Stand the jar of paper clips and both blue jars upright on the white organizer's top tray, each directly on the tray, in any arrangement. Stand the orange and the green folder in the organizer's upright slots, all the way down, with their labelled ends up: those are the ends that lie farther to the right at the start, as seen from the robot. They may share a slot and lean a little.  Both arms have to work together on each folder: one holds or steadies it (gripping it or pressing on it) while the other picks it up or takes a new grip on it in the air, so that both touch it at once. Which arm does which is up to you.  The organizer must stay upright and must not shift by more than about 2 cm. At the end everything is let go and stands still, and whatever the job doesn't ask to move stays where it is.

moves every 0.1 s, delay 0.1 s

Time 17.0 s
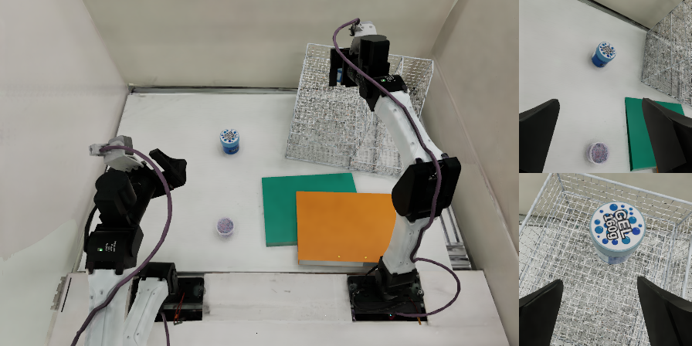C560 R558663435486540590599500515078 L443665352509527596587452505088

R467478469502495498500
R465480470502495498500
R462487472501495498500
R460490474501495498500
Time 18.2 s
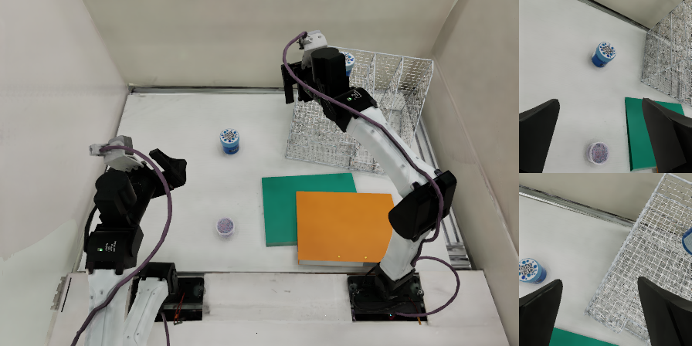C560 R524655416470536588594497533081 L443665352509527596587452505088

R465501487502495500500
R463506489501494500500
R464511491501494500500
R458517490500493499500
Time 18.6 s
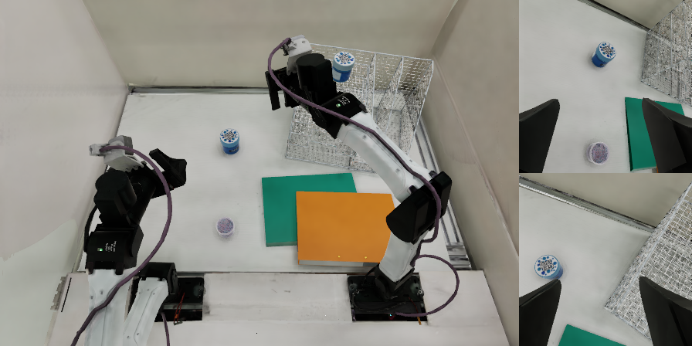C560 R513654411463535586592497540082 L443665352509527596587452505088

R462519492500494499500
R461525493499493499500
R462529495499493499500
R459531494499493499500
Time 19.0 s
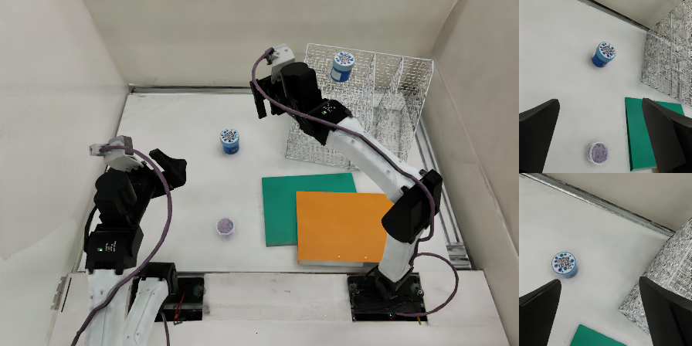C560 R502659407457535583588497547082 L443665352509527596587452505088

R462528494499493499500
R463533495499492499500
R466536497499492500500
R465540498499492500500
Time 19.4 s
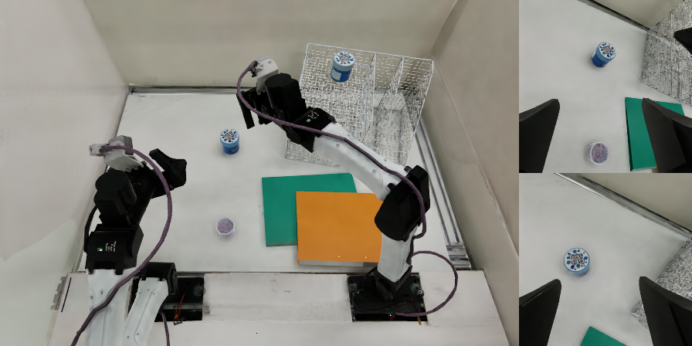C560 R493667405452536580585497552082 L443665352509527596587452505088

R470533498499493500500
R472537498499493500500
R476539499499493501500
R478544501499492501500
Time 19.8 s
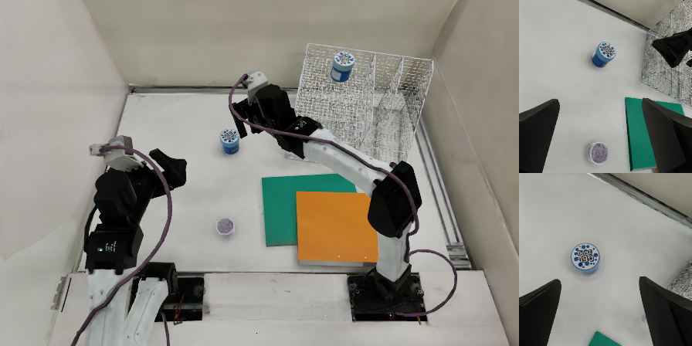C560 R488677405449538577583497556083 L443665352509527596587452505088

R478550502498492500500
R479552502498492500500
R481551501499492500500
R485535501500493501500
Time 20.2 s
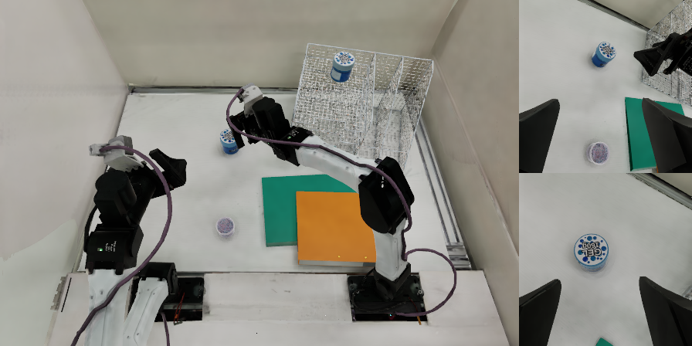C560 R484691405445541573580499560083 L443665352509527596587452505088

R488534501500494501505
R490535503500494500505
R492540503500494500500
R493542502499494499500
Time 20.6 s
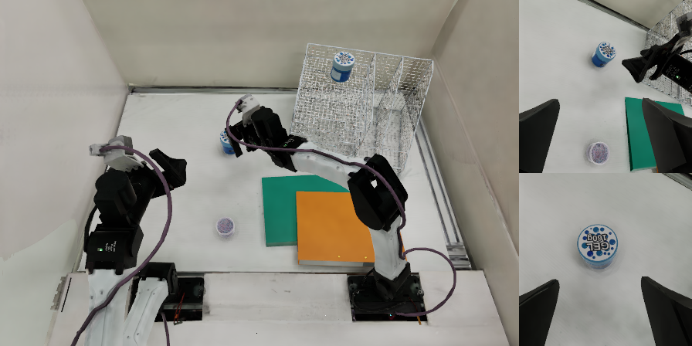C560 R482702405441541570577501564087 L443665352509527596587452505088

R496539501499495498500
R498530503499496498500
R498523503500497499500
R499521503500497499500
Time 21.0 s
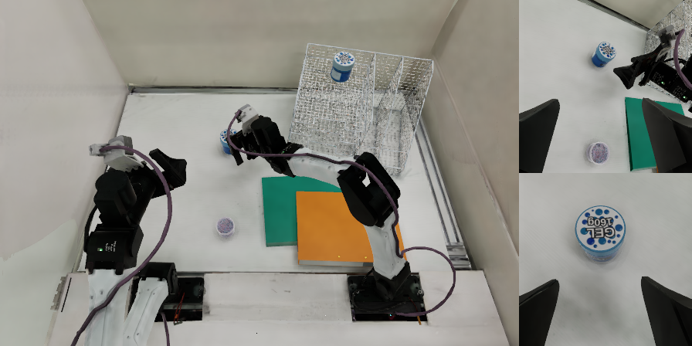C560 R481711404440544567575502566087 L443665352509527596587452505088

R499522502500497499500
R500523502500497498500
R500522502500497498500
R500519501500498498500
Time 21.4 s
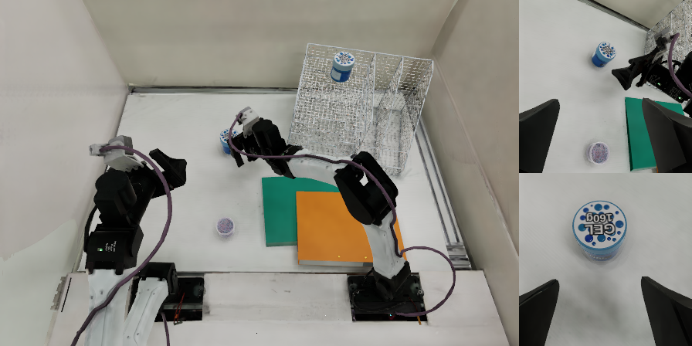C560 R481715405439544566574502567087 L443665352509527596587452505088

R501518501
R502518501499498498500
R502516502499498498500
R501515502499498497500
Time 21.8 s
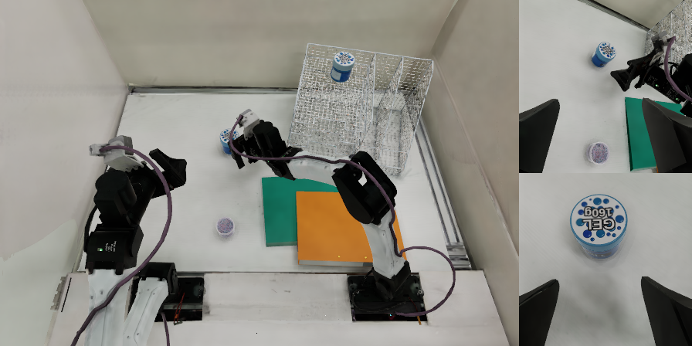C560 R482717405439544566574502567087 L443665352509527596587452505088

R500513501
R499512500
R499512500
R499512500
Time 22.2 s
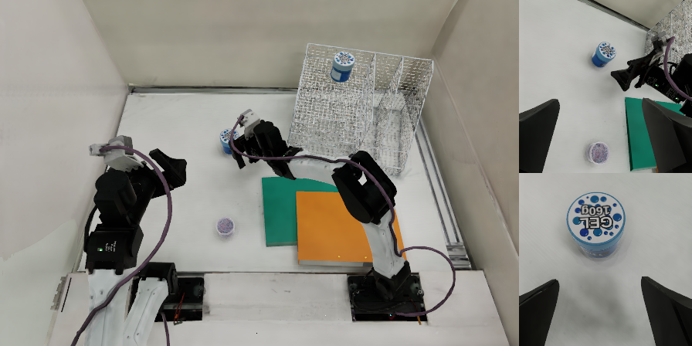C560 R482717405439544566574502567087 L443665352509527596587452505088

R499510500
R499505500
hold
R499496501
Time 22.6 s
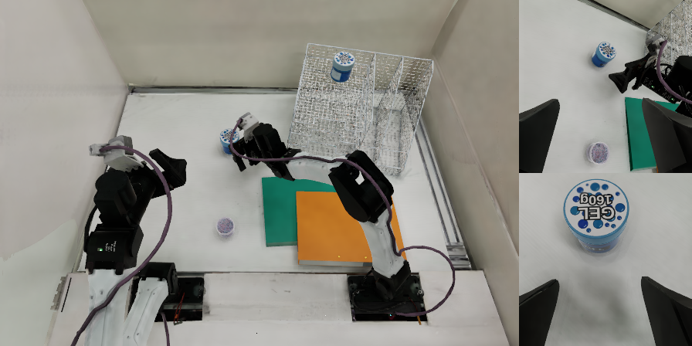C560 R482721405440547565573501568087 L443665352509527596587452505088

R499496501
R499496501
R499496501
R499496501
R499496501
R499496501
R499496501
R499496501
R494497506
R489498511
R483505517
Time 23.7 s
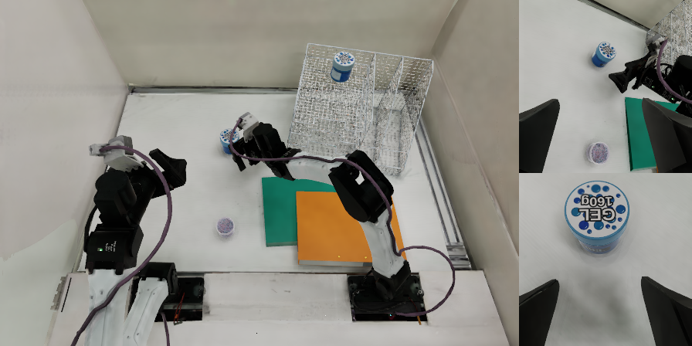C560 R481719406439545565573501568087 L443665352509527596587452505088

R481519518497500498500
R481531518495500496500
R480535518494500495500
R481529518495500496500
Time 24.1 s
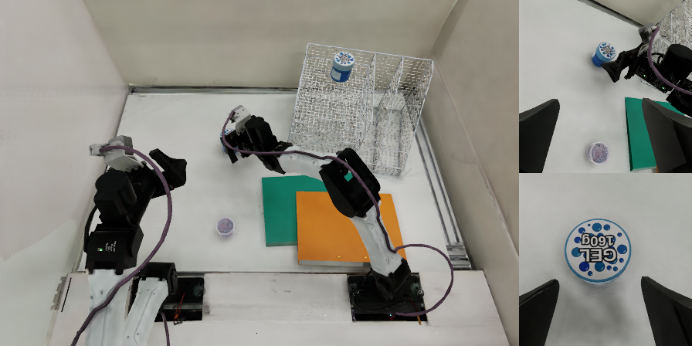C560 R473722414438544566573501568087 L443665352509527596587452505088

R482521518497500498500
R486512514
R488507512499500500500
R494508505
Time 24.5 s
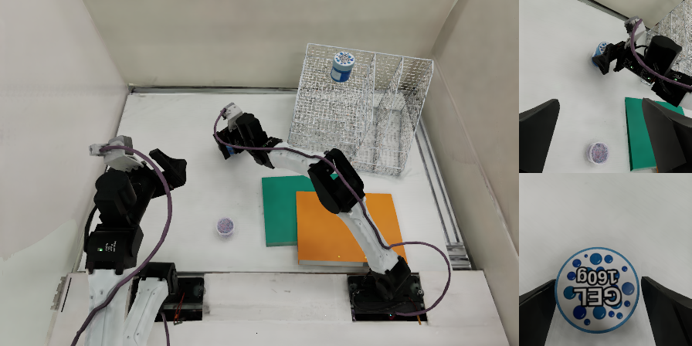C560 R468725420438543566573501568087 L443665352509527596587452505088

R498511499
R501514496497500498496
R501514496497500498500
R501514497497500498494
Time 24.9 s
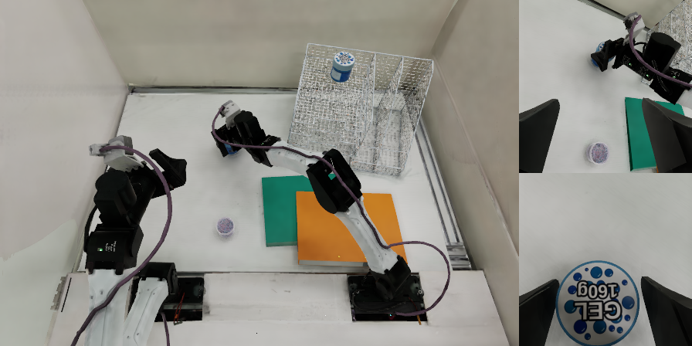C560 R467724421438542566573501568085 L443665352509527596587452505088

R501514497497500498500
R500514497497500498495
R500513498497500498500
R500508499498500498495
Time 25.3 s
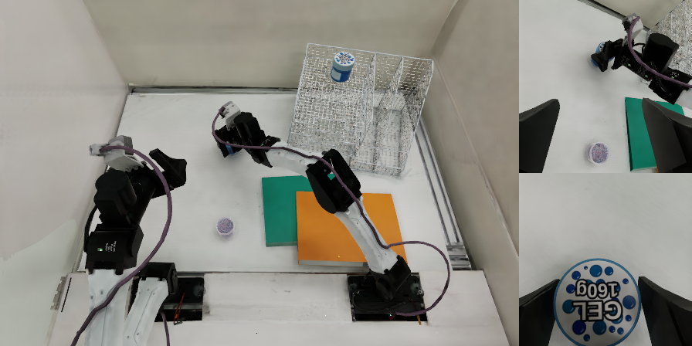C560 R467727421439544565573501568079 L443665352509527596587452505088

R499502501
R499497501500500500495
R499496501
R500497501500500501471
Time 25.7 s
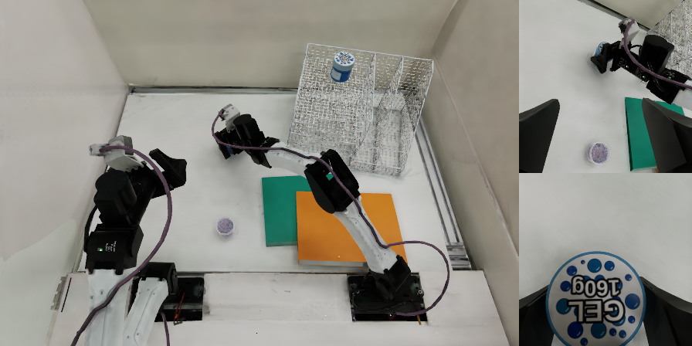C560 R467729421439546565573501568074 L443665352509527596587452505088

R499497500500500501472
R499498500500500501480
R499498500500500500482
R500497501501501500482
R500497501501501500482
R503481501500502501490
R506465502500504501490
R510454503501505501490
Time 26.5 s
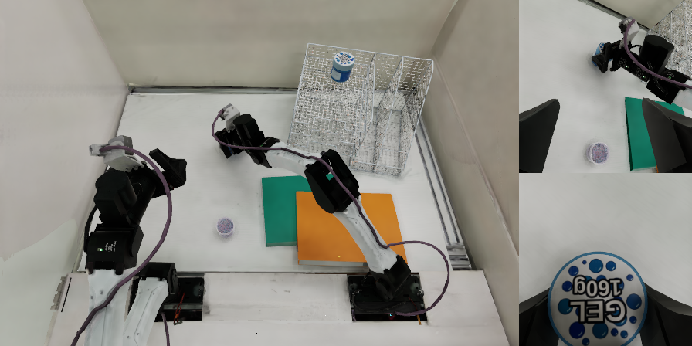C560 R467729420439547564573501568065 L443665352509527596587452505088

R512444503502506502490
R517421506505507504490
R514421508507507505490
R509423510509506507490
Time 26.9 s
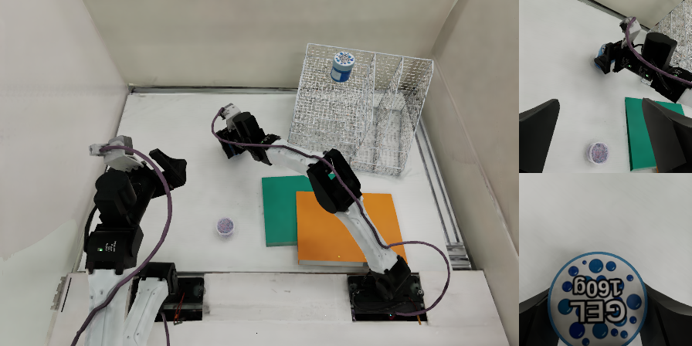C560 R471727419444554563575501566065 L443665352509527596587452505088

R511407513511507509490
R508418512511506509490
R506425510510505509490
R510411511512506510490
